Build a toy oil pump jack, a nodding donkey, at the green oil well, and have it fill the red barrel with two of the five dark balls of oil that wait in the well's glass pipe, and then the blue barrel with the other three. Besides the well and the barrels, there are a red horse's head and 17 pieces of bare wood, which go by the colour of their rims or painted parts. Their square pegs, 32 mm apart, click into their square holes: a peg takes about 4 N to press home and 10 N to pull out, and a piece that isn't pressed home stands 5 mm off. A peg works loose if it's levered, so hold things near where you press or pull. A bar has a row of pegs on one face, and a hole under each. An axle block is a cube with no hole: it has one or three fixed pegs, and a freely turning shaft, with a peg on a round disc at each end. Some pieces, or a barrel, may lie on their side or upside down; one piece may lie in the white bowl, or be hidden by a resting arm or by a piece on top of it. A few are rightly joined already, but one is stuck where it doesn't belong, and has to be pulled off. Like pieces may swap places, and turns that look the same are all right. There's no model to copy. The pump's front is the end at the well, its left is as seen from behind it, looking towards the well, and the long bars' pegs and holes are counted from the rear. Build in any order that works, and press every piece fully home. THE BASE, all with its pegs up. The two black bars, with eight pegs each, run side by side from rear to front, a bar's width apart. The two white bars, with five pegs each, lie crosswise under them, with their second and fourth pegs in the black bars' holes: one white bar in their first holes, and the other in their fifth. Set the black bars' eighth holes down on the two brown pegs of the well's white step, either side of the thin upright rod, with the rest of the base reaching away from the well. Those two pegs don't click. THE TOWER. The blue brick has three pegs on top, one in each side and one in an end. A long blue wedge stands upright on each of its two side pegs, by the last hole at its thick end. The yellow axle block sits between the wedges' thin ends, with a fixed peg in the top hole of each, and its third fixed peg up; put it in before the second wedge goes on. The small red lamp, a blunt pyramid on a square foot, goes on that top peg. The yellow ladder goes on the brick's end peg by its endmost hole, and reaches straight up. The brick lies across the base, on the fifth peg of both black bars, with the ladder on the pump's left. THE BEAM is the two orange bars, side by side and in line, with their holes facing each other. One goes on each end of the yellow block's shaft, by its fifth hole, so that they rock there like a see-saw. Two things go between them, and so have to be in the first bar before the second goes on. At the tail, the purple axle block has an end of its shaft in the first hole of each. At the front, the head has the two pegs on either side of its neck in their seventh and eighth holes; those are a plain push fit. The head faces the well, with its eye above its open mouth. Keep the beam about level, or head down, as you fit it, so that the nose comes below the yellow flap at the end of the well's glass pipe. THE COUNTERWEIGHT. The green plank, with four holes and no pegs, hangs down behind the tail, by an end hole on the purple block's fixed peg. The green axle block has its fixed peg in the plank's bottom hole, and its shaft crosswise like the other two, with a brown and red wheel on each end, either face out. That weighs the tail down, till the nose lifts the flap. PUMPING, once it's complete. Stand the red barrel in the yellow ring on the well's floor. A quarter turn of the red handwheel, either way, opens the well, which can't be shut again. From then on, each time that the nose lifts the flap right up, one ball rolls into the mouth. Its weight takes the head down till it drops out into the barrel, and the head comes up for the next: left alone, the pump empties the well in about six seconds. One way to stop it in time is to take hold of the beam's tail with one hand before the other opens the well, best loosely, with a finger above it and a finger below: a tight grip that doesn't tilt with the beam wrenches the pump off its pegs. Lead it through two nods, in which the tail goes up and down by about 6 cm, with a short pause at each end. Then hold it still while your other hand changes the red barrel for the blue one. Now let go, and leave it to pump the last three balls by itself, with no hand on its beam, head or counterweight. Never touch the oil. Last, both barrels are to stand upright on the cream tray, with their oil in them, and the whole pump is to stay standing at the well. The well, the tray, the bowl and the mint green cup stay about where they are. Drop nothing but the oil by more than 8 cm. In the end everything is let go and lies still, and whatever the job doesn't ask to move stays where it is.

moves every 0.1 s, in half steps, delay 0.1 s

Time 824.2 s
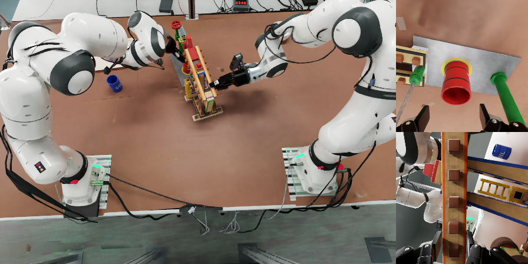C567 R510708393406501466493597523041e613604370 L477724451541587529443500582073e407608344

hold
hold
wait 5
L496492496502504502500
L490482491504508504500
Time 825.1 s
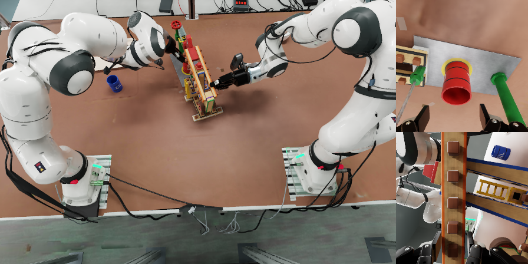C567 R510709393406501466493597523041e613604370 L477724451541587529443500582073e407607344

L479462481507516512500
L468444468511524519500
L454428457515534525500
L447416447514538529500
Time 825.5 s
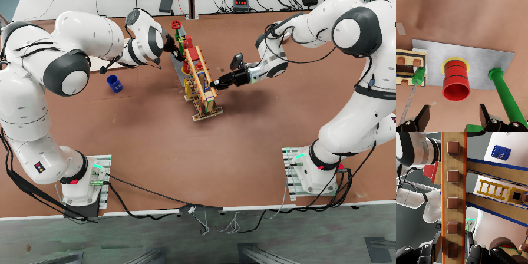C567 R510709393406501466493597523041e613604370 L475719449539587530449493586073e404604341

L441412438512542531500
L438412434510544533500
L438414434510542533500
L438416436510542533500
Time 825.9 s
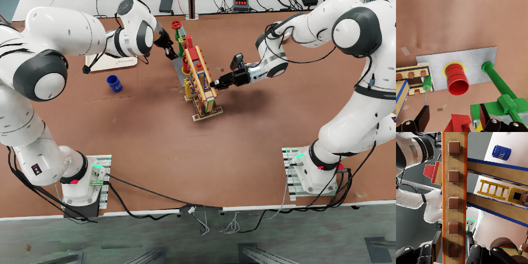C567 R510708393406501466493597523041e613604370 L468706443533589530471479593073e396596332

L439416438508540531504
L441416440508540531500
L441414444508540531505
L441414446510540531500
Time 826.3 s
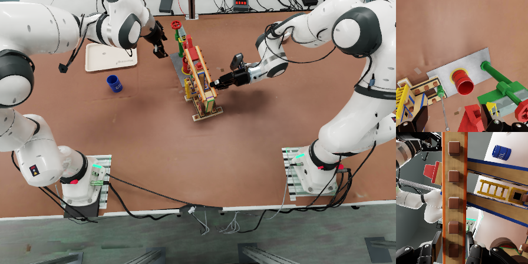C567 R510708393406501466493597523041e613604370 L460693434527592528496472596077e384589323

L446420459510540531500
L452426469508542533500
L472448500508544533500
L490464529508544535500
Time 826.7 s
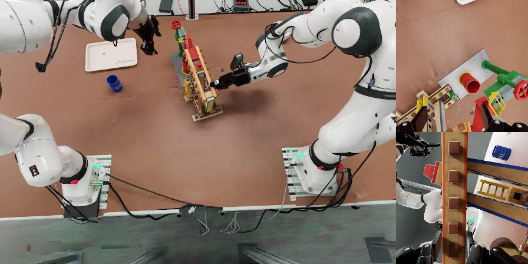C567 R510708393406501466493597523041e613604370 L454681427521594527521469593078e374587317

L510484565510544535500
L525498590510542537500
L536512610510542541500
L543520623508542541500
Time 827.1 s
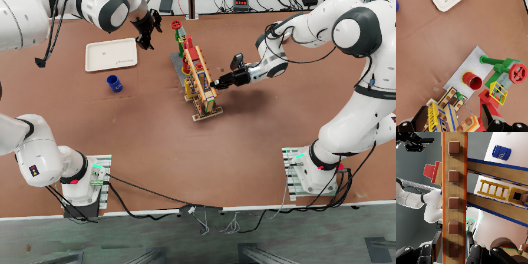C567 R510708393406501466493597523041e613604370 L454676430517595525546470584078e376587318

L549524629508542541500
L549522629506542538500
L551520625504542536500
L551518621502542536500
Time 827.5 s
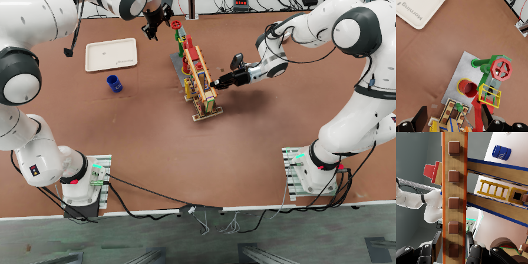C567 R510708393406501466493597523041e613604370 L460678443508596526569476569078e390592327

L549516615500540534500
L546516605498534530500
L541516593498528526500
L535516582499522522500
